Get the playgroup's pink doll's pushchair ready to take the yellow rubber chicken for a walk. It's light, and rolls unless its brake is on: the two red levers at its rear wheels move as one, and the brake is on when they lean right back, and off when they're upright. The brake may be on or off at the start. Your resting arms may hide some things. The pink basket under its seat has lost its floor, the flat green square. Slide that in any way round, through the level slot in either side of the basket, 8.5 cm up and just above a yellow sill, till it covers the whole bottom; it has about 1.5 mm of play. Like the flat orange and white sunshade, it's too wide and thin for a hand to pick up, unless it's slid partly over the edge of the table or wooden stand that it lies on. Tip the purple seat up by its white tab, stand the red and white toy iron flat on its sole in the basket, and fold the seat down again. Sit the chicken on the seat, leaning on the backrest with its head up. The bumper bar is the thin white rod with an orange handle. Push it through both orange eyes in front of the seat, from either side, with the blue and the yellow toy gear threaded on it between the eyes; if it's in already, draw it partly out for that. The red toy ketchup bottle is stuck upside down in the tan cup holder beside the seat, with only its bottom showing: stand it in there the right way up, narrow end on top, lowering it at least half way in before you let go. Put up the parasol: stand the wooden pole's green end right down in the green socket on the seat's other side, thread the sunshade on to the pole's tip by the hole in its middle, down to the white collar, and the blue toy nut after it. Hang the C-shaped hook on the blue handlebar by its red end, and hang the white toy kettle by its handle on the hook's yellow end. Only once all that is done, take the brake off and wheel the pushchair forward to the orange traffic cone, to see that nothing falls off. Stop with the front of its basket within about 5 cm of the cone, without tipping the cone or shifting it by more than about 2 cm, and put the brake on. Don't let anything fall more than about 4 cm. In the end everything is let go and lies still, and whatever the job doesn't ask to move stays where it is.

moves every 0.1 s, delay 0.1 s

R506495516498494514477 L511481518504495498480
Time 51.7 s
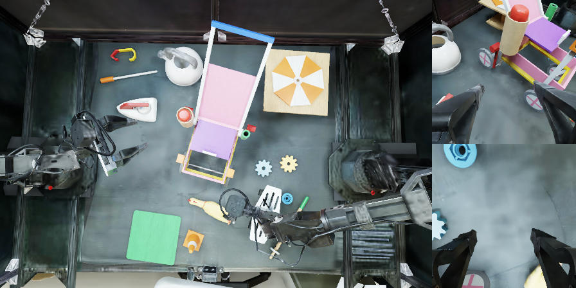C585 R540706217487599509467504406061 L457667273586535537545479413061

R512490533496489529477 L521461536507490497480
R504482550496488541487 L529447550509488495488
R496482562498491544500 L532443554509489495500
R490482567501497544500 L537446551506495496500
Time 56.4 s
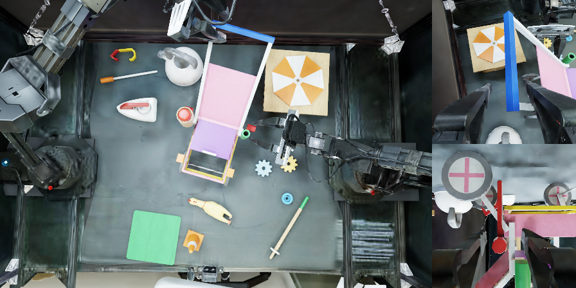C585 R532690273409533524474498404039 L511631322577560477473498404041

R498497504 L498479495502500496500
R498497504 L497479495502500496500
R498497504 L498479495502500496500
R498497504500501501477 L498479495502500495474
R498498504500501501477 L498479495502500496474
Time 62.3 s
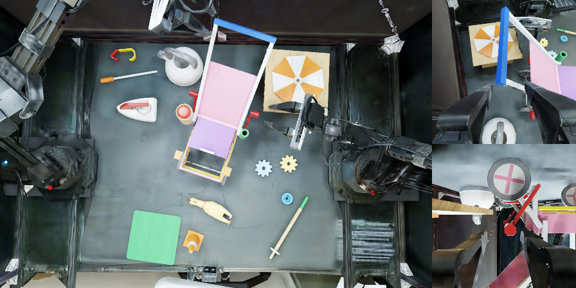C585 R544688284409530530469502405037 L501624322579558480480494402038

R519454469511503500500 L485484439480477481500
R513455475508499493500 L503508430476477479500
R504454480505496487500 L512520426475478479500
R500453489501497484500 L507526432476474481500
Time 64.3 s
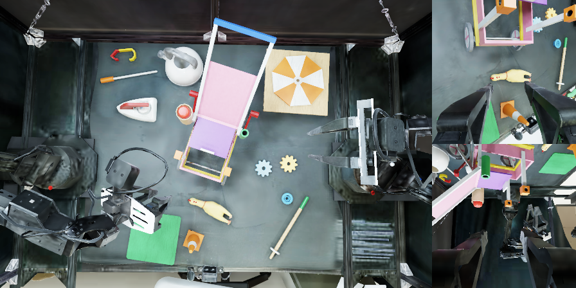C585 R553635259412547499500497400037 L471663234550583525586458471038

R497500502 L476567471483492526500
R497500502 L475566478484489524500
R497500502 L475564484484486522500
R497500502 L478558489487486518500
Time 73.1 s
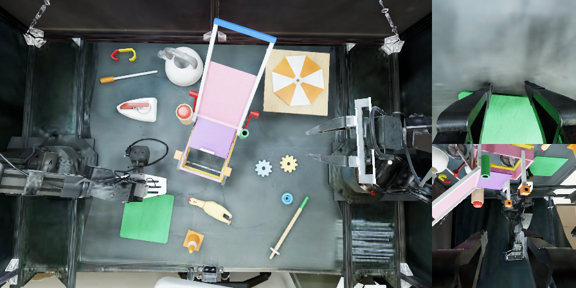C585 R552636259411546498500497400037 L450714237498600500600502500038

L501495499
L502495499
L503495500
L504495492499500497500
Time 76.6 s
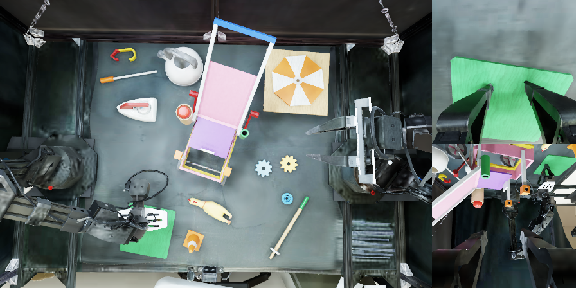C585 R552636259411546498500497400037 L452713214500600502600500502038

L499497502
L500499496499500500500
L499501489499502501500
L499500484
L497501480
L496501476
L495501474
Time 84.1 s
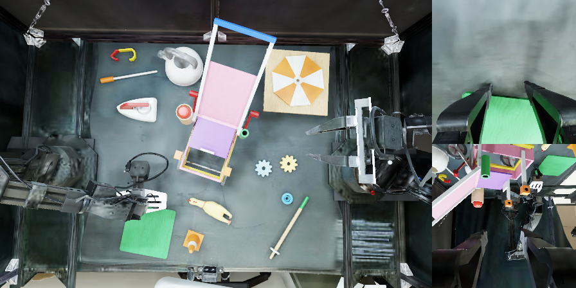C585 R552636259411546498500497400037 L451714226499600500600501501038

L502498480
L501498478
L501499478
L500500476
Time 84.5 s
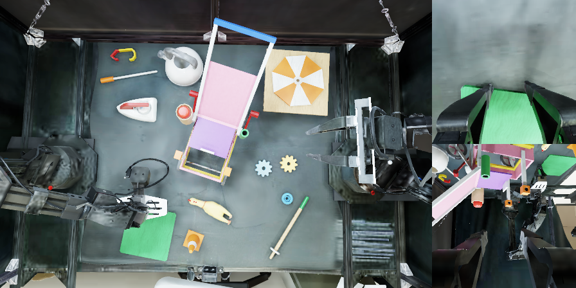C585 R552636259411546498500497400037 L451713222499600501600501500038

L499500476
L499500475
L498501475
L498501475
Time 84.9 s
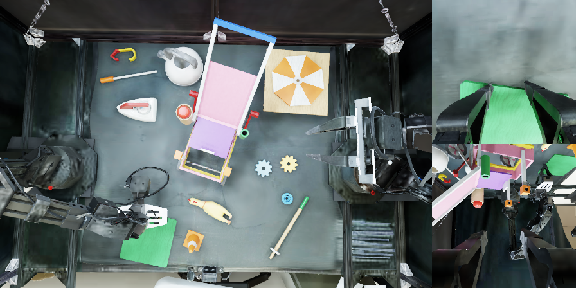C585 R552636259411546498500497400037 L452713216500600501600500500038

L497502475
L497502475
L496502474
L500500500500500500500
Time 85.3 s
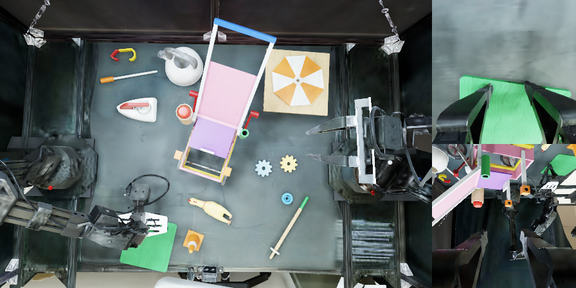C585 R552636259411546498500497400037 L452713211500600502600500500038

L500500500
L499501506
L499501507
L500501506
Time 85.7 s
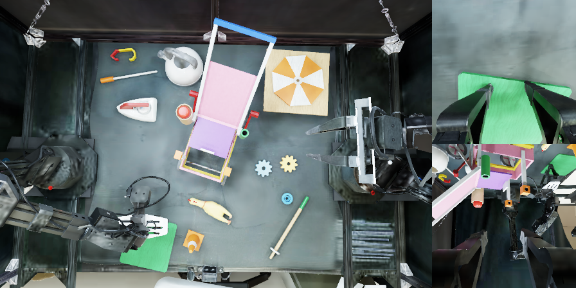C585 R552636259411546498500497400037 L452713210500600502600500499038

L499501506
L499503499500498501500
L499505492499498502500
L498505486
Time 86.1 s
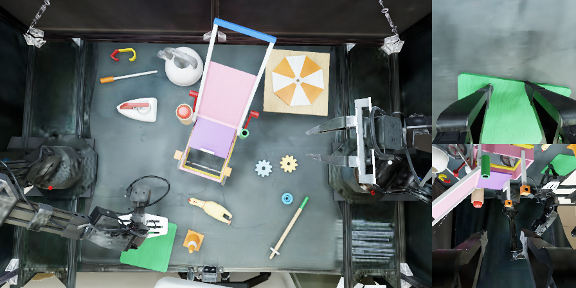C585 R552636259411546498500497400037 L452713210500600501600500499038

L497505480
L497505475
L495505471
L500500500500500500500
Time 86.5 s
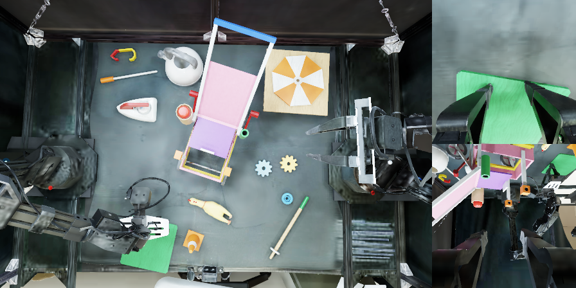C585 R552636259411546498500497400037 L453713209499600501600501503038

L500500500
L498502508
L498501507
L499501506
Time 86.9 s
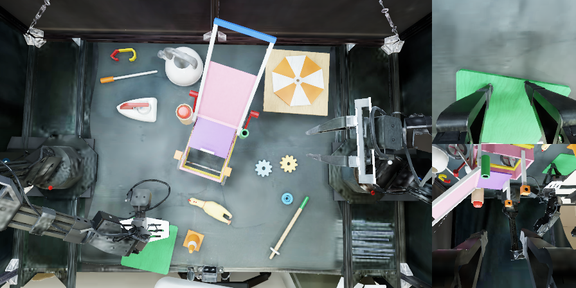C585 R552636259411546498500497400037 L453713208500600501600500502038

L498503500
L497505494501501502500
L496505489
L495505485
L493505480
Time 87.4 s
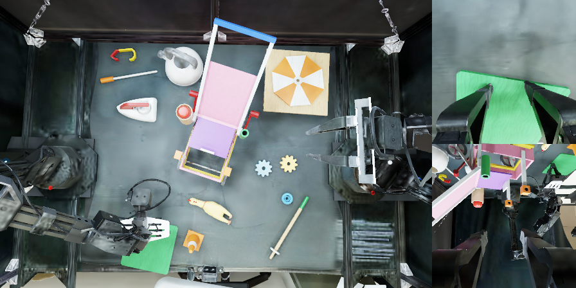C585 R552636259411546498500497400037 L453713208499600502600501502038

L492506477
L491506475
L490506474
L490506478
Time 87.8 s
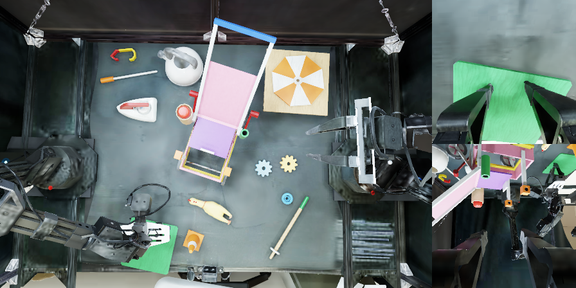C585 R552636259411546498500497400037 L453713204500600502600500503038

L491506482
L490506487
L490506489
L490506489
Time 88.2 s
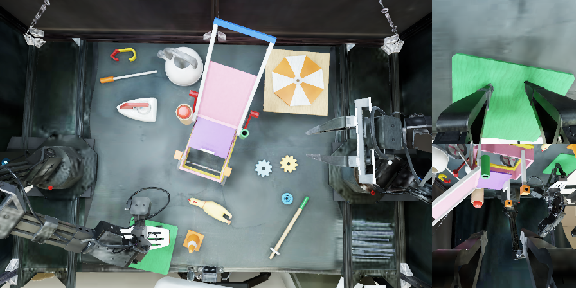C585 R552636259411546498500497400037 L453713202500600502600500503038

L490506490
L490506489
L491505489
L490506489
L490506490
L490506490
L490506490
L490506490
L490506489
L490506489
L491505489
L490506490
L496498495499504501500
L502491501499507501500
L510492510499510502500
L519493520500511501500
L526493526500509500500
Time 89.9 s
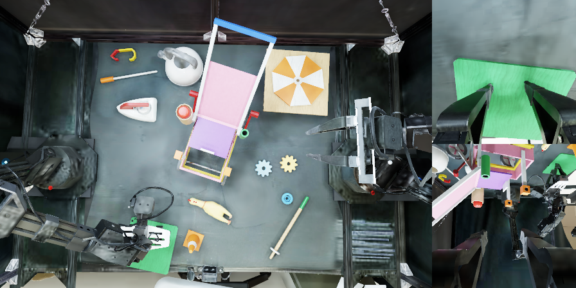C585 R552636259411546498500497400037 L454712204498600502600502492038

L529492527499509499500
L520498520499507499500
L512504513500504500500
L505504504
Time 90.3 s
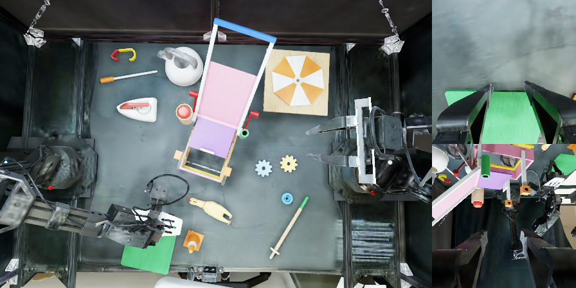C585 R552636259411546498500497400037 L461712213497600502598503482038

L504501500
L504497498
L506495497499501498500
L505495497
L505495497
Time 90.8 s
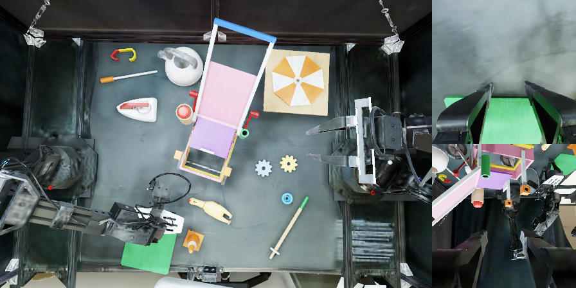C585 R552636259411546498500497400037 L462713214496600502598504481038

L504495497
L504495497
L504495497
L504495497
L505495496
L504496497
L502497498
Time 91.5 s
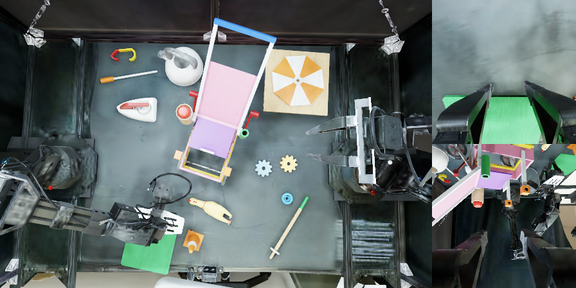C585 R552636259411546498500497400037 L462713214497600502598503481038

L502498499
L502497498
L502497498
L501498498
L502498498
L501498499
L501498499
L501498499
L501498499
L501498499
L501498498
L501498499
L501498499
L501498499
L501498498
L501498499
L501500499
L500503498
L499506497
L498509497
L496508497
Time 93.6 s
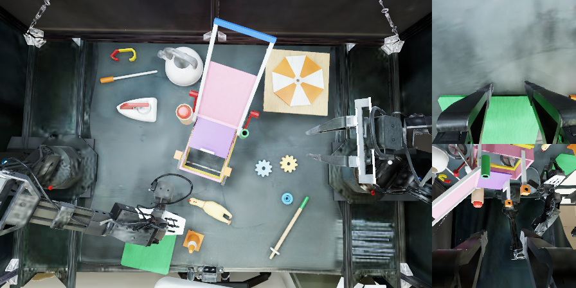C585 R552636259411546498500497400037 L464713213499600501598502480038

L496510497
L495511496500501501500
L500500500500500500500
L500500500
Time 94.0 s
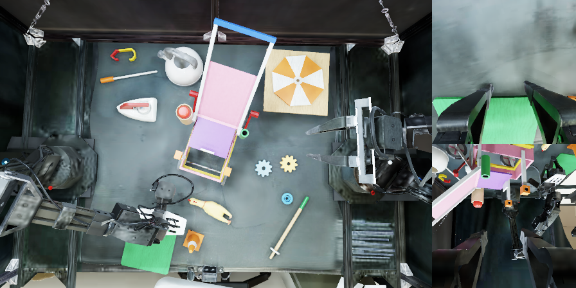C585 R552636259411546498500497400037 L465714213500600501598500481038

L498501500
hold
L496501493
L494502487500502501500
L490503483
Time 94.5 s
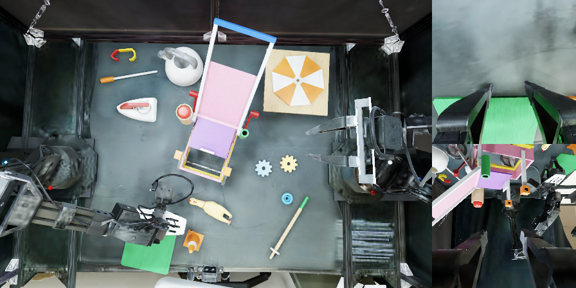C585 R552636259411546498500497400037 L464714212500600501598500481038

L485504480501502502500
L485504479
L486503477500502501500
L484503475
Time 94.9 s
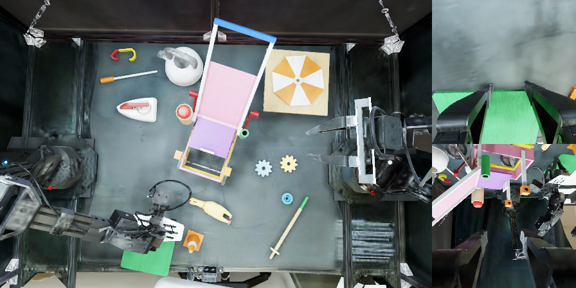C585 R552636259411546498500497400037 L462714208500600501598500481038

L483504475
L483503476
L484504477
L483504477
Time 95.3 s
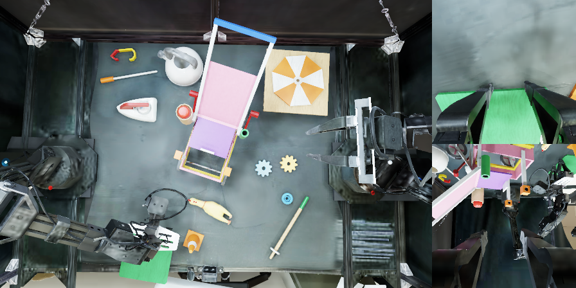C585 R552636259411546498500497400037 L460714202500600501598500480038

L483504477
L486504483
L487505487
L489505492
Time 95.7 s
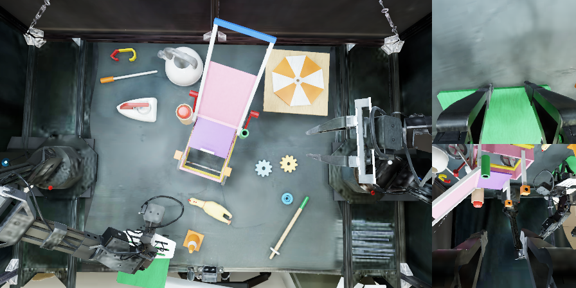C585 R552636259411546498500497400037 L457713198501600501598499480038

L490505495
L490505495
L490505494
L490505494
L490505495
L490505495
L489505494
L489505494
L490505495
L485492488496502501500
L480478480491502501500
L475472462480503497500
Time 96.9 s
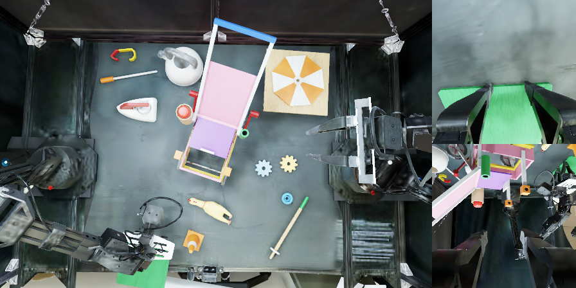C585 R552636259411546498500497400037 L456712195500600498598499480038

L475472452473503493500
L477476442467502487500
L478479439465500482500
L486489452472499474522
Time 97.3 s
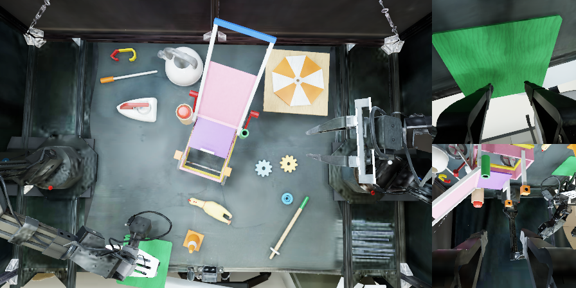C585 R552636259411546498500497400037 L449704179510593466596482479038

L494499466481498468522
L495501474488499467513
L494500485495500475500
L493502486497498473500
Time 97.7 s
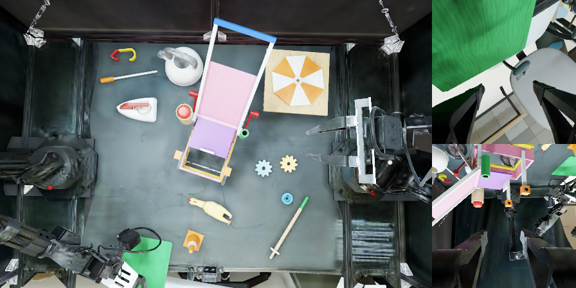C585 R552636259411546498500497400037 L447703166541573445582444487060

L494498486498490475500
L491492481499485475500
L490496489503477485500
L493500495505471493500
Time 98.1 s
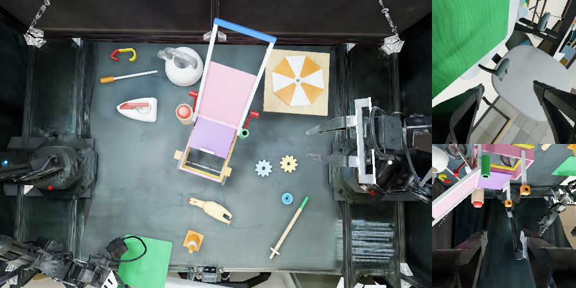C585 R552636259411546498500497400037 L446701160567555450562422496060

L491507499510466497500
L487512499513463498500
L480515498517464492500
L476515498519465487500
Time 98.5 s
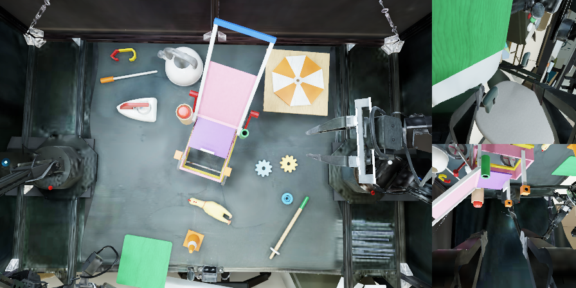C585 R552636259411546498500497400037 L442703158584553488554416510060

L480523499515476489500
L486529500509487493500
L495529501505495497500
L498516501502498498500
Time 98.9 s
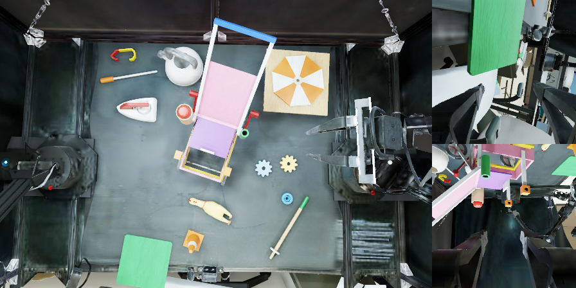C585 R552636259411546498500497400037 L436711157589542518542409509060

L498506500
hold
L498499500
L498498499
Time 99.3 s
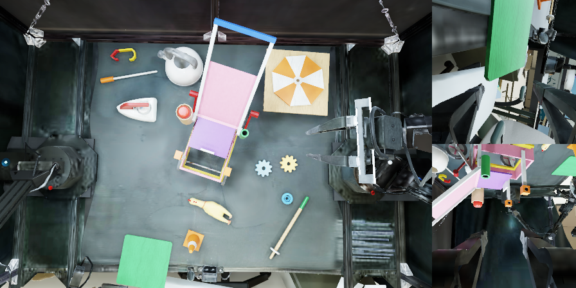C585 R552636259411546498500497400037 L436714157589541520541409508060

L498498500
L498499499
L498498499
L498499499
L498499499
L498498499
L498499499
L498499499
L498499499
L498499499
hold
L498499499
L498499499
L498499499
L498499499
L498499499
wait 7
L507506504
L515512509502499500500
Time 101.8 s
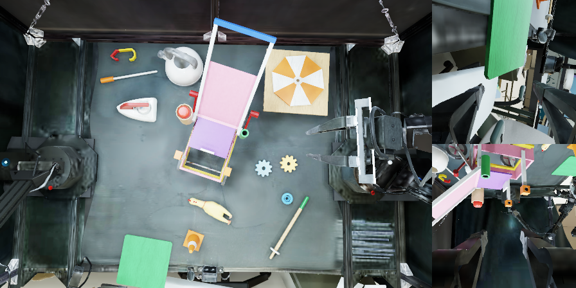C585 R552636259411546498500497400037 L436714157589541519540409508060

L519514514
L522515520502498500500
L519509523501498500474
L516502524500498500474
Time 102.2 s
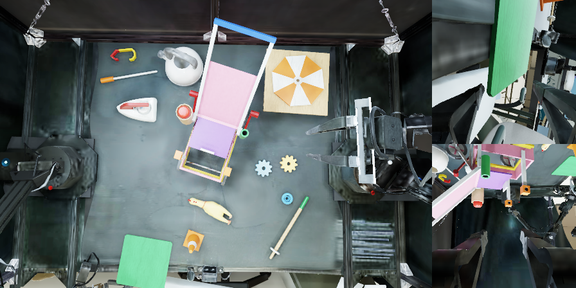C585 R552636259411546498500497400037 L440717160589541520540409508055

L510500517500499500485
L506497509
L504496505500499501482
L504496505500499501482
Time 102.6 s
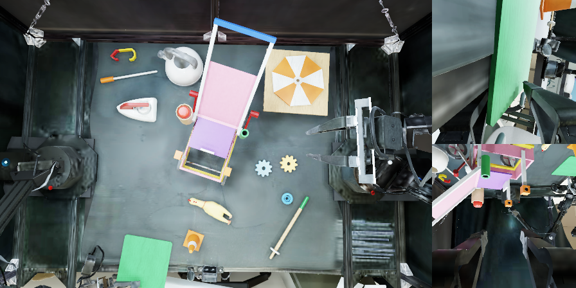C585 R552636259411546498500497400037 L442718163589540520540409508031

L504490505500499501489
L505483506
L506479507
L507475507
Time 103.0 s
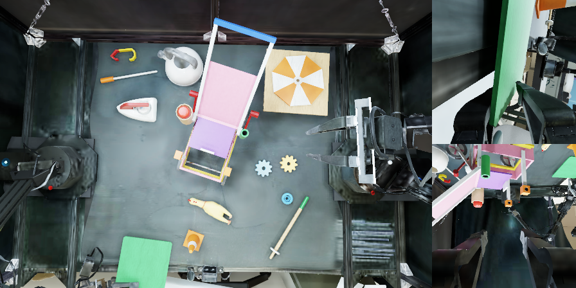C585 R552636259411546498500497400037 L443715163589541519540409508017

L509475507501498500484
L510474508501498500484
L511476508501498500495
L510480508
